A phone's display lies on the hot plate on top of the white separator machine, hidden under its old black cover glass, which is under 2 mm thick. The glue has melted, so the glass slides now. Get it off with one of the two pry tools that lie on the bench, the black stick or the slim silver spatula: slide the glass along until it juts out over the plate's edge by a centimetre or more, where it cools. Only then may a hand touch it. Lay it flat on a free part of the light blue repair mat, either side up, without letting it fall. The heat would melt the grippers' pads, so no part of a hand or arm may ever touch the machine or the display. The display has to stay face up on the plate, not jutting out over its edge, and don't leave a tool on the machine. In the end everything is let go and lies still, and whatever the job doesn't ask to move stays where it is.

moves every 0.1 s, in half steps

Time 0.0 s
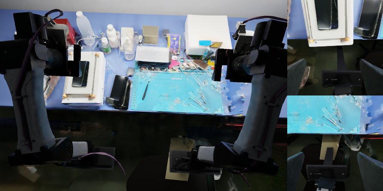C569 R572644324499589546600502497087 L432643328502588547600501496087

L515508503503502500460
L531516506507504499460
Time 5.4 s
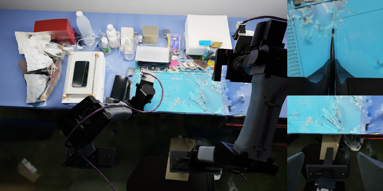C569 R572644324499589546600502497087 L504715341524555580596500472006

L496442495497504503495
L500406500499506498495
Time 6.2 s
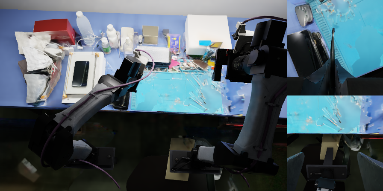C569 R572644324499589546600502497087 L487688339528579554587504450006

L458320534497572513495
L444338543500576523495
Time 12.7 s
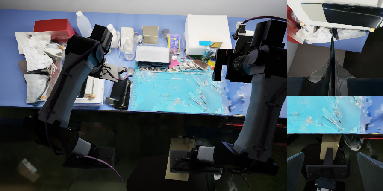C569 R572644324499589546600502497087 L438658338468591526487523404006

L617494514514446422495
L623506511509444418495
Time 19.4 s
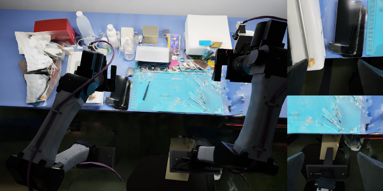C569 R572644324499589546600502497087 L454673330504583556600500493080

L388484470486500499500
L388488470487500500500
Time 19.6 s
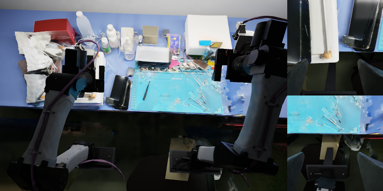C569 R572644324499589546600502497087 L443673327501586550600500498080

L401496472492504499500
L411506476496508501500
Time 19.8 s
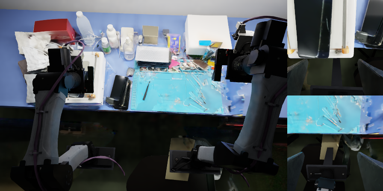C569 R572644324499589546600502497087 L434673325500588548600500501080

L435514480499512498500
L455520482499512498500
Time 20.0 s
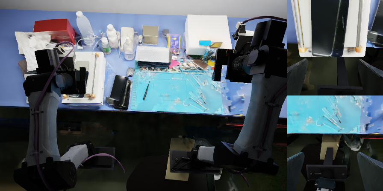C569 R572644324499589546600502497087 L428673324499587548600501501080

L482520484497512497500
L498518488497510497500
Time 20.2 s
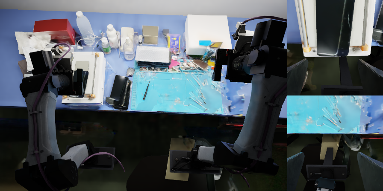C569 R572644324499589546600502497087 L425674324501587548600501497080

L505514491497506497500
L505514491
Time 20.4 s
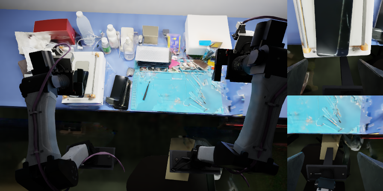C569 R572644324499589546600502497087 L426674324502587549600501496080

L504514489
L504514489
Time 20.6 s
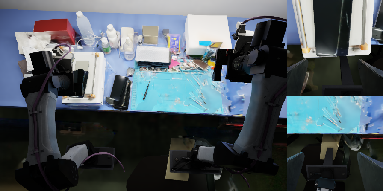C569 R572644324499589546600502497087 L426675323502588548600500495080

L502510493
L502502496
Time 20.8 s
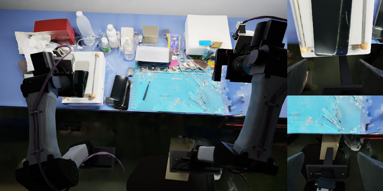C569 R572644324499589546600502497087 L426676323503588547600499495080

hold
hold
hold
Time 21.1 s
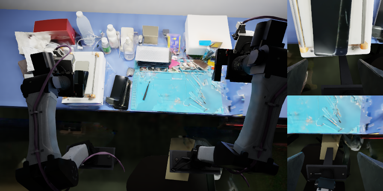C569 R572644324499589546600502497087 L426676323503588547600499495080

hold
hold
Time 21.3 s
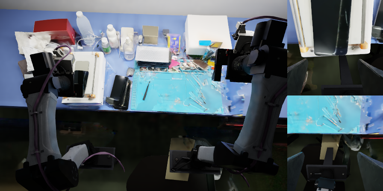C569 R572644324499589546600502497087 L426676322503588547600499495080

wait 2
L499504498507500499500
L497508497513502500500
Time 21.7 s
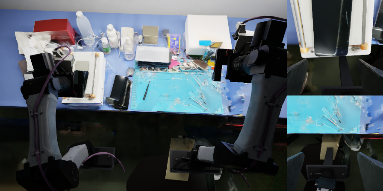C569 R572644324499589546600502497087 L426676322503587549600499496080

L498512494520502499500
L501514494524506498500
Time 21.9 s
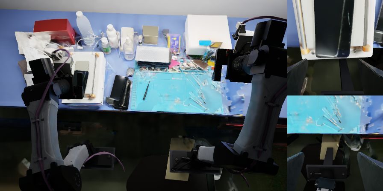C569 R572644324499589546600502497087 L425677322502583555600500496080

L501518492526508497500
L502518493527508496500
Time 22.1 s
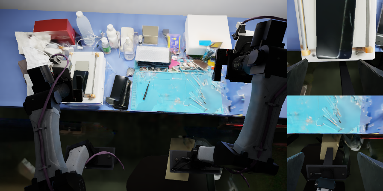C569 R572644324499589546600502497087 L424679322502578562600500496080

L506520498520508496500
L510524502513508497500
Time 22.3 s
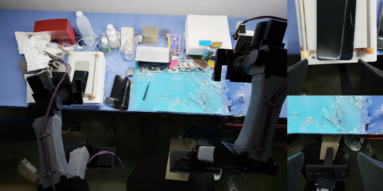C569 R572644324499589546600502497087 L424680321503574567600500495080

L509526505506508498500
L507526505500506497500
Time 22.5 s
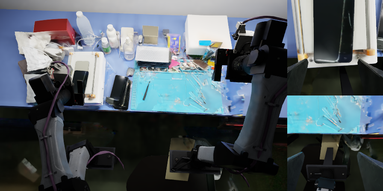C569 R572644324499589546600502497087 L425682322504573568600500494080

L505522506
L503522507
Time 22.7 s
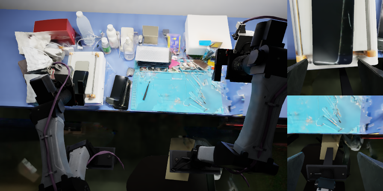C569 R572644324499589546600502497087 L425684322505572569600499493080

L504518505
L504512502
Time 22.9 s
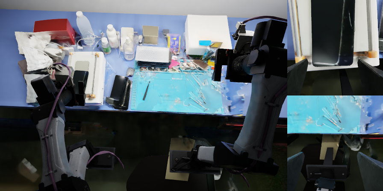C569 R572644324499589546600502497087 L425685322505572569600499493080

L503508503
L503506503
L503506503
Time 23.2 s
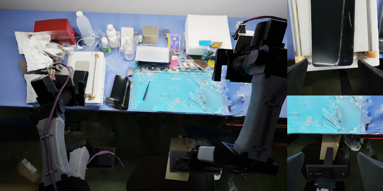C569 R572644324499589546600502497087 L425685322505572569600499493080

L503506503
L503504503
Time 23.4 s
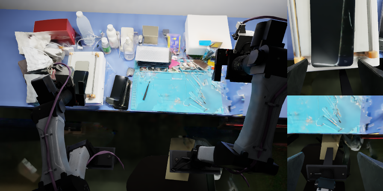C569 R572644324499589546600502497087 L425686322506573568600499493080

hold
hold
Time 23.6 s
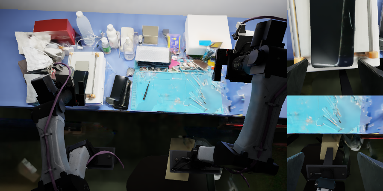C569 R572644324499589546600502497087 L425686322506573568600499493080

hold
hold
L500500500501500502475
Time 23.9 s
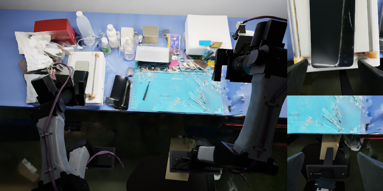C569 R572644324499589546600502497087 L425686323506573568600499493075

L500500500501500502475
L500500500500500500486
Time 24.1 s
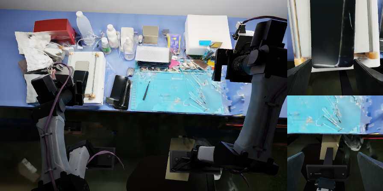C569 R572644324499589546600502497087 L425686323506573568600499493066

L499500498500500500490
L499500498500500500490
L502500499500500500490
L502490499
L500480497
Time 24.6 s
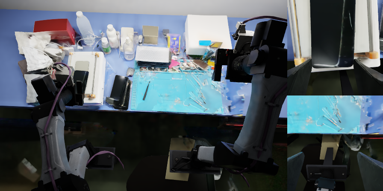C569 R572644324499589546600502497087 L425686323506573568600499493066

L499460496
L499442496
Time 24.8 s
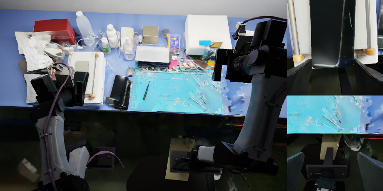C569 R572644324499589546600502497087 L426685321507575566600497493066

L495434504
L495434509508500504490
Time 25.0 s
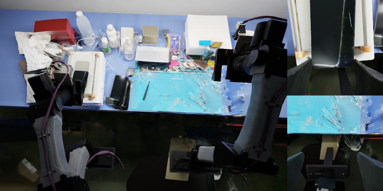C569 R572644324499589546600502497087 L426682321507575566600497492066

L495452509507500502490
L496468508507500502490
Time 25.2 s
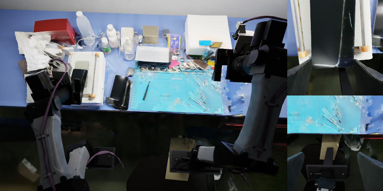C569 R572644324499589546600502497087 L426679321507574567600498492066

L495478507
L497480505
L497480505
L497480505
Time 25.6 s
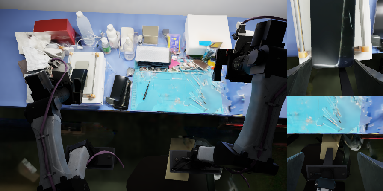C569 R572644324499589546600502497087 L426678321507574567600498492066

L497480505
L495486504
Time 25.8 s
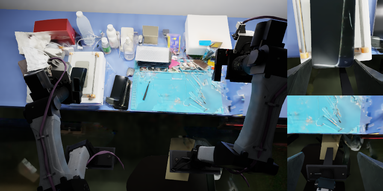C569 R572644324499589546600502497087 L425676322506573568600499492066

L498494501
hold
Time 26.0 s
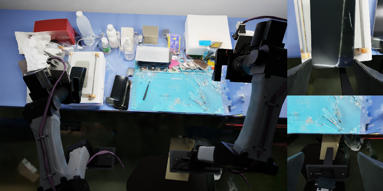C569 R572644324499589546600502497087 L425676322506573569600499492066

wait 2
L516498500
L531498500
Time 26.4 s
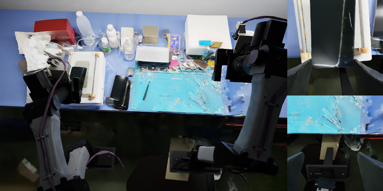C569 R572644324499589546600502497087 L426676322507572569600499491066

L561500502498502501490
L582502503497500500490
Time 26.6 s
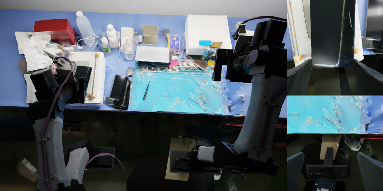C569 R572644324499589546600502497087 L430675322509572569599500488066

L602508502497498500490
L612510502496494501490
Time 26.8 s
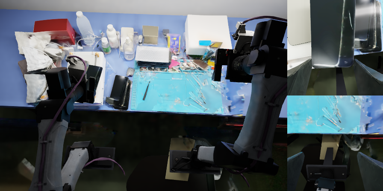C569 R572644324499589546600502497087 L444674323515572568598500480066

L615516502494490499490
L612520505496486501490
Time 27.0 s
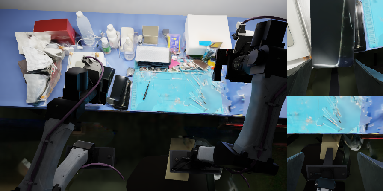C569 R572644324499589546600502497087 L453674322518573566597499475066

L610522512498482501490
L611524516500482503490
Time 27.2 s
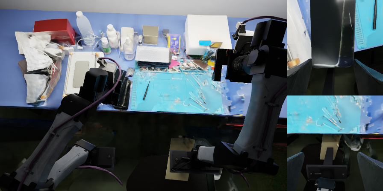C569 R572644324499589546600502497087 L465677322519575564596499473066

L610526519503482500490
L610532519503482500490
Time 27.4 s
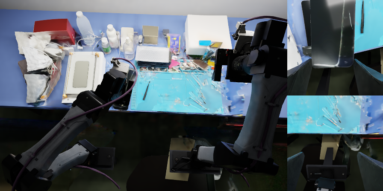C569 R572644324499589546600502497087 L476679323519575563596499472066

L609544517504484502490
L611550516504486502490
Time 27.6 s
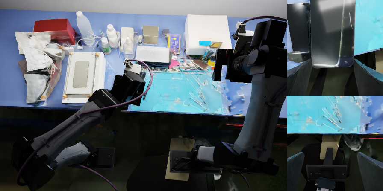C569 R572644324499589546600502497087 L486683323519575563596499472066

L609556514504490502490
L609558514506490501490
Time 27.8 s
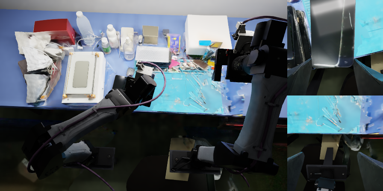C569 R572644324499589546600502497087 L499689324519576562596499471066

L611560513506492501490
L613562512504494502490
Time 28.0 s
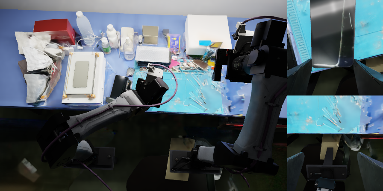C569 R572644324499589546600502497087 L509694325520576562595499470066

L588572511504494502490
L567580510506492501490
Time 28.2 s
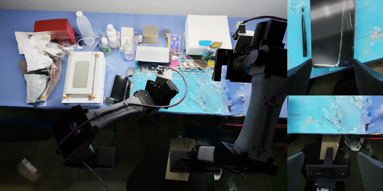C569 R572644324499589546600502497087 L518700325521575562595499469066

L528582506505492503490
L508580504504492505490
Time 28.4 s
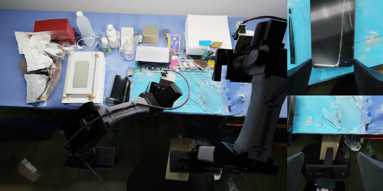C569 R572644324499589546600502497087 L522705327523574563595497469066

L489566499502492506490
L477566490500492510490
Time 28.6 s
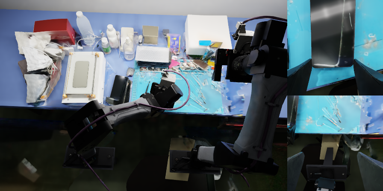C569 R572644324499589546600502497087 L523708327523574564595496470066

L474560490499494511490
L478554492500494510490
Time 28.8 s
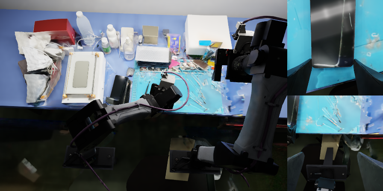C569 R572644324499589546600502497087 L523710327523574564595496470066

L477546490500494510490
L477540490500494510490
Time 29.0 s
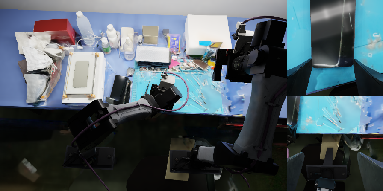C569 R572644324499589546600502497087 L523711327523574563595496470066

L477534490500494510514
L478532492500494510514
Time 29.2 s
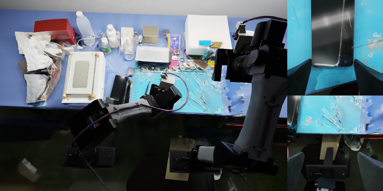C569 R572644324499589546600502497087 L523711327523574564595496470073

L477532490500494510510
L477532490500494510500
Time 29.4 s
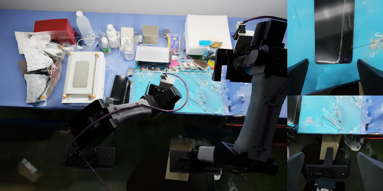C569 R572644324499589546600502497087 L522712327522574564596497471079

L481528492501496507500
L489516496
